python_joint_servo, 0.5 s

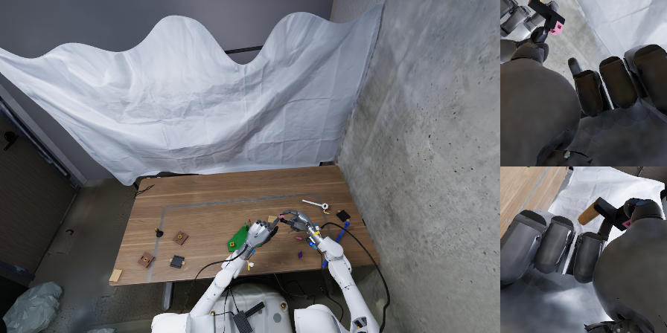R joints -77 -45 7 -105 47 7 28, 478 -204 267, -3 100 3, -93 -3 37, 20, tips -67 -151 218, -67 -180 219, -31 -144 124, -10 -148 121, 4 -150 111. L joints 59 14 39 -113 95 -4 28, 435 -164 299, 68 -65 -33, 38 -7 92, 30, tips -52 141 226, -49 181 227, -23 143 133, -4 147 129, 11 154 117. Camera -90 -40 1311, 67 -1 -75, -6 -100 -3
right.servo_j([-1.338, -0.787, 0.129, -1.837, 0.827, 0.125, 0.493])
right.gripper.move(0.020)
right.move_thumb(-0.067, -0.151, 0.218)
right.move_index(-0.067, -0.180, 0.219)
right.move_middle(-0.031, -0.144, 0.124)
right.move_ring(-0.010, -0.148, 0.121)
right.move_little(0.004, -0.150, 0.111)
left.servo_j([1.028, 0.239, 0.685, -1.970, 1.658, -0.068, 0.490])
left.gripper.move(0.030)
left.move_thumb(-0.052, 0.141, 0.226)
left.move_index(-0.049, 0.181, 0.227)
left.move_middle(-0.023, 0.143, 0.133)
left.move_ring(-0.004, 0.147, 0.129)
left.move_little(0.011, 0.154, 0.117)

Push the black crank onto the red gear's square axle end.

right.servo_j([-1.382, -0.771, 0.155, -1.878, 0.864, 0.110, 0.473])
right.gripper.move(0.000)
right.move_ring(-0.010, -0.148, 0.122)
left.gripper.move(0.032)
left.move_thumb(-0.051, 0.141, 0.226)
left.move_index(-0.049, 0.180, 0.226)
left.move_little(0.011, 0.155, 0.117)
